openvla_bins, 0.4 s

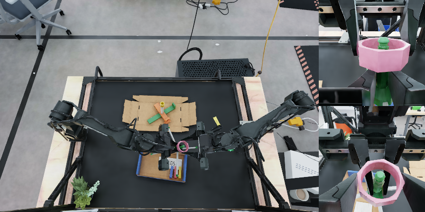R 104 169 791, -96 12 26, 0 -91 42, 48. L 87 181 815, 95 13 28, 0 91 -42, 12. Camera 1025, 0 -42 -91

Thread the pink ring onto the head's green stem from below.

128 128 128 128 128 128 201 128 128 128 128 128 128 0
